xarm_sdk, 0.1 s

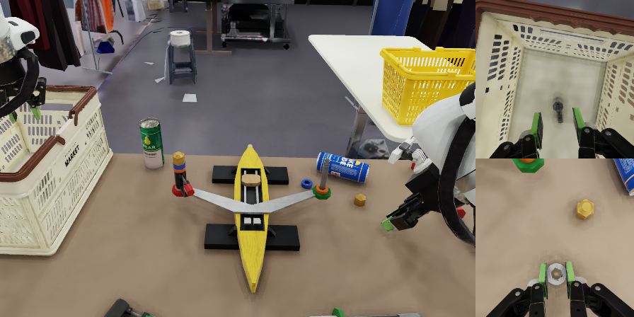R 492 -341 35, 32 38 -87, 76 -65 0, 27. L 642 489 198, 31 10 -95, 29 -96 -1, 43. Camera -93 -8 585, 83 1 -56, 2 -100 2
right.set_servo_cartesian([492.0, -341.4, 34.7, 179.9, -29.6, 49.8])
right.set_gripper_position(258)
left.set_servo_cartesian([641.8, 488.9, 197.8, -179.6, -19.0, 16.8])
left.set_gripper_position(413)

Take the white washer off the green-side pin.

right.set_servo_cartesian([494.2, -341.4, 28.3, 179.8, -29.7, 49.9])
right.set_gripper_position(2)
left.set_servo_cartesian([641.8, 488.9, 197.7, -179.6, -19.0, 16.8])
left.set_gripper_position(412)
